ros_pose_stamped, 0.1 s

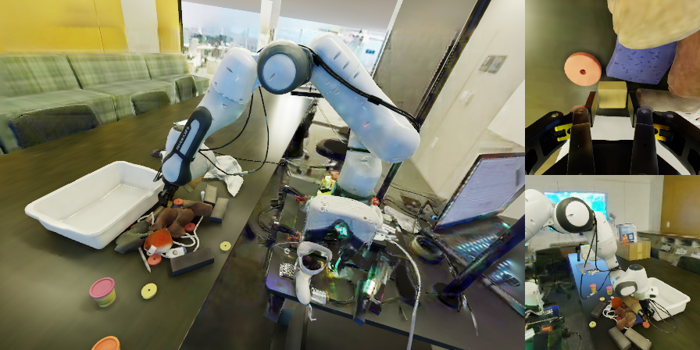R 664 82 28, 25 4 -97, -14 99 1, 40. Camera 183 647 634, 16 -83 -53, -95 -28 15
pose: {position: {x: 0.6641, y: 0.0823, z: 0.0281}, orientation: {x: -0.068, y: 0.989, z: 0.012, w: 0.128}}
gripper: {position: 0.0399}

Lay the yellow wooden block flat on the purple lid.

pose: {position: {x: 0.6670, y: 0.0820, z: 0.0186}, orientation: {x: -0.063, y: 0.990, z: 0.009, w: 0.129}}
gripper: {position: 0.0403}
